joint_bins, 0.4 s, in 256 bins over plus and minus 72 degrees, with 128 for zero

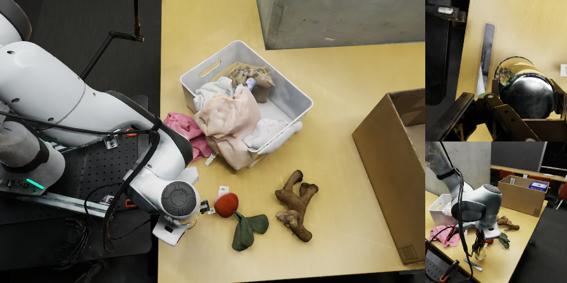R joints -17 20 -7 -131 17 145 41, 461 -194 97, -4 15 -99, 98 19 -1, 56. Camera 530 -433 1041, 3 45 -89, 100 -7 0

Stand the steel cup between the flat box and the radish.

128 133 129 130 129 132 127 47
